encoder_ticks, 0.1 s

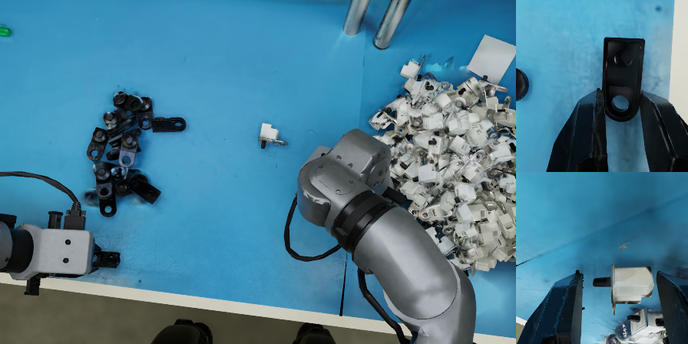R joints -91 -24 94 31 24 81 70, 286 -143 13, -21 -29 -93, 87 -49 -4, 41. L joints -23 101 -49 -9 -38 -10 -48, 187 205 17, 5 -57 -82, -100 -10 1, 19. Camera 173 -9 837, 18 3 -98, 15 -99 0
1008,1773,3118,2396,2326,2972,2844,41,1787,3201,1493,1940,1610,1934,1497,19

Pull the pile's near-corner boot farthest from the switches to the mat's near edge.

1000,1774,3127,2412,2320,2968,2844,42,1792,3202,1489,1941,1610,1931,1497,0
